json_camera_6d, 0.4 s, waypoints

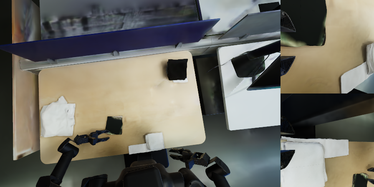R 251 481 958, -73 18 66, -15 -98 10, 30. L -290 376 1068, 75 9 66, -3 99 -10, 47. Camera 1131, -1 -10 -100
{"right": {"position": [0.251, 0.481, 0.958], "rotation": [-0.668, 0.024, -0.744, -0.149, -0.984, 0.102], "gripper": 0.030}, "left": {"position": [-0.290, 0.376, 1.068], "rotation": [0.664, -0.051, -0.746, -0.032, 0.995, -0.096], "gripper": 0.047}}

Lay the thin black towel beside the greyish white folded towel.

{"right": {"position": [0.251, 0.481, 0.958], "rotation": [-0.668, 0.025, -0.744, -0.150, -0.983, 0.102], "gripper": 0.030}, "left": {"position": [-0.289, 0.380, 1.081], "rotation": [0.663, -0.050, -0.747, -0.031, 0.995, -0.095], "gripper": 0.048}}
